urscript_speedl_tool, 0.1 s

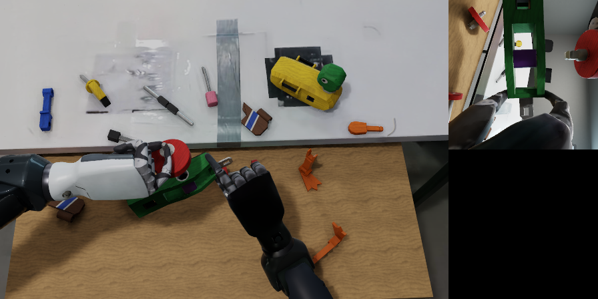R -19 783 325, -60 22 77, -18 -97 14, 51, tips 0 95 172, 1 163 187, -13 98 116, -31 103 119, -51 105 116. L -92 684 319, 62 47 63, 77 -22 -60, 8, tips 37 97 171, 37 127 181, 37 94 119, 53 96 115, 70 102 111. Camera 905, 0 91 42, 100 0 0

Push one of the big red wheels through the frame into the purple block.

speedl(in_tool([0.015, 0.004, 0.010, 0.00, 0.02, -0.02]), a=5) # right
rq_move(250) # right
set_thumb([0.000, 0.000, 0.000]) # right
set_index([0.000, 0.000, 0.000]) # right
set_middle([0.000, 0.000, 0.000]) # right
set_ring([0.000, 0.000, 0.000]) # right
set_little([0.000, 0.000, 0.000]) # right
speedl(in_tool([-0.020, -0.003, 0.011, 0.00, 0.00, 0.00]), a=5) # left
rq_move(255) # left
set_thumb([0.000, 0.000, 0.000]) # left
set_index([0.000, 0.000, 0.000]) # left
set_middle([0.000, 0.000, 0.000]) # left
set_ring([0.000, 0.000, 0.000]) # left
set_little([0.000, 0.000, 0.000]) # left
